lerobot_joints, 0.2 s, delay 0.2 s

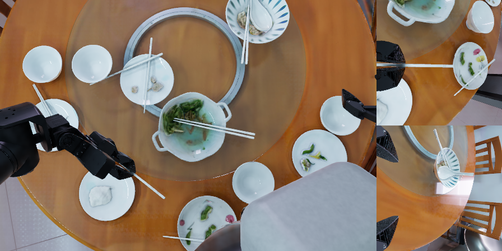R joints 18 -7 -29 -152 18 70 61, 377 -343 215, 79 21 -58, 26 -97 0, 92. L joints 62 111 22 -101 15 -37 -52, 238 271 111, -38 -45 -81, -71 70 -6, 4. Camera 169 123 1002, 19 -3 -98, -14 -99 0
{"right_j1.pos": 18.4, "right_j2.pos": -6.5, "right_j3.pos": -28.5, "right_j4.pos": -152.3, "right_j5.pos": 18.1, "right_j6.pos": 69.5, "right_j7.pos": 60.5, "right_grip.pos": 100, "left_j1.pos": 61.9, "left_j2.pos": 110.8, "left_j3.pos": 22.2, "left_j4.pos": -100.8, "left_j5.pos": 15.5, "left_j6.pos": -36.5, "left_j7.pos": -51.5, "left_grip.pos": 5}

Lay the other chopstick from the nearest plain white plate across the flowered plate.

{"right_j1.pos": 18.4, "right_j2.pos": -6.5, "right_j3.pos": -28.5, "right_j4.pos": -152.3, "right_j5.pos": 18.1, "right_j6.pos": 69.5, "right_j7.pos": 60.5, "right_grip.pos": 100, "left_j1.pos": 65.1, "left_j2.pos": 125.4, "left_j3.pos": 21.5, "left_j4.pos": -114.2, "left_j5.pos": 35.1, "left_j6.pos": -21.6, "left_j7.pos": -36.2, "left_grip.pos": 0}
